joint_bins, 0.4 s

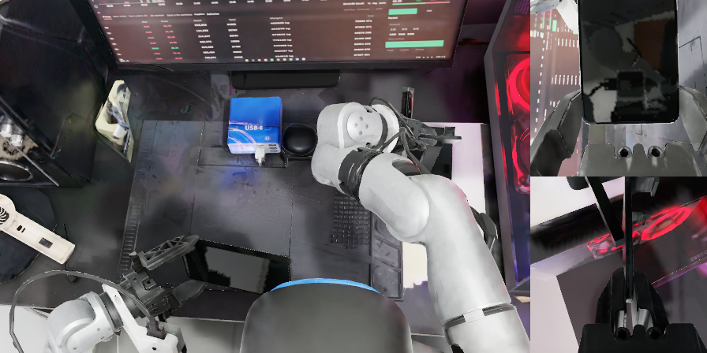R joints -99 -1 122 45 10 73 80, 355 -127 143, 24 -72 -65, 92 -4 38, 5. L joints 32 46 34 -8 -8 -63 -59, 168 190 149, 59 -75 -30, -47 -2 -88, 78. Camera 2 8 856, 38 12 -92, 5 -99 -11

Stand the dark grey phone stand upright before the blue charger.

105 115 123 94 130 130 128 0 128 128 128 128 128 128 128 152
